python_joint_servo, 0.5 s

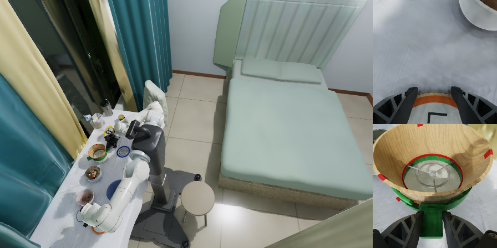R joints -67 -32 42 -112 55 38 -2, 434 -117 75, 52 48 -71, 67 -74 0, 24. L joints 117 13 -73 -106 -92 23 3, 335 410 23, 34 -9 -93, -25 -97 0, 43. Camera -374 658 1519, 10 -62 -78, -99 -16 0
right.servo_j([-1.163, -0.558, 0.738, -1.960, 0.953, 0.665, -0.033])
right.gripper.move(0.024)
left.servo_j([2.049, 0.219, -1.280, -1.852, -1.607, 0.394, 0.058])
left.gripper.move(0.043)

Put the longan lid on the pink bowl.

right.gripper.move(0.000)
left.servo_j([2.048, -0.031, -1.455, -1.806, -1.410, 0.624, 0.050])
left.gripper.move(0.044)
